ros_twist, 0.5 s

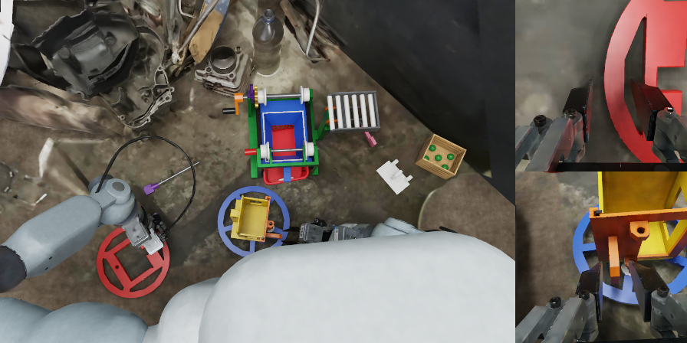R 164 -29 126, 16 70 -70, 97 -22 0, 25. L 196 314 17, -23 -14 -96, -51 86 0, 32. Camera 104 48 1194, 22 -2 -98, -9 -100 0

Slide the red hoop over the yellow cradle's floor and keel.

right_twist: {linear: {x: 0.000, y: 0.000, z: 0.000}, angular: {x: 0.00, y: 0.00, z: 0.00}}
right_gripper: {position: 0.025}
left_twist: {linear: {x: 0.000, y: -0.001, z: -0.005}, angular: {x: 0.00, y: 0.01, z: 0.00}}
left_gripper: {position: 0.000}
